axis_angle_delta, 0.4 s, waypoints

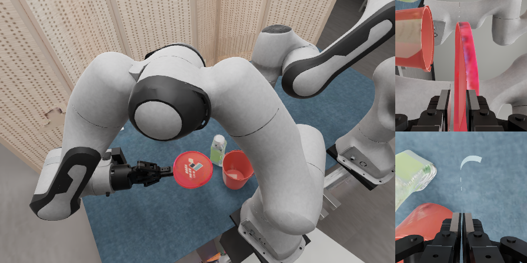R 251 143 180, -10 16 -98, -25 -96 -13, 2. L 238 468 182, -40 -92 -3, -1 -3 100, 12. Camera -70 548 793, 51 -32 -80, -53 -85 0

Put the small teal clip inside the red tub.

right position: -7.4 7.6 3.0; rotation: 0.14 0.69 -0.71 28.8; gripper: 0.0
left position: 0.0 0.0 0.0; gripper: 0.0
